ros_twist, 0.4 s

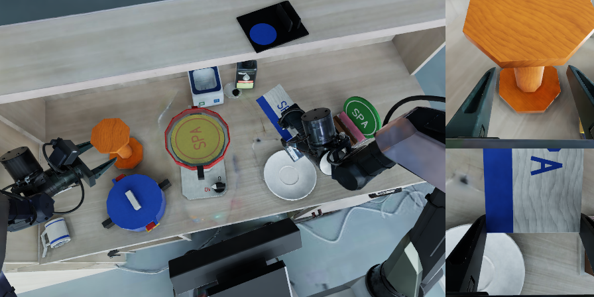R 367 -279 113, 68 -10 -73, 19 -94 30, 76. L 481 206 101, 44 -83 -35, -89 -45 -5, 63. Camera 140 0 792, 34 -12 -93, -32 -95 0

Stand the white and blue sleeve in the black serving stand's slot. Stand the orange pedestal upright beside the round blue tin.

right_twist: {linear: {x: -0.024, y: 0.009, z: 0.122}, angular: {x: -0.39, y: -0.26, z: 0.04}}
right_gripper: {position: 0.065}
left_twist: {linear: {x: -0.049, y: 0.051, z: 0.001}, angular: {x: 0.33, y: 0.10, z: 0.00}}
left_gripper: {position: 0.071}
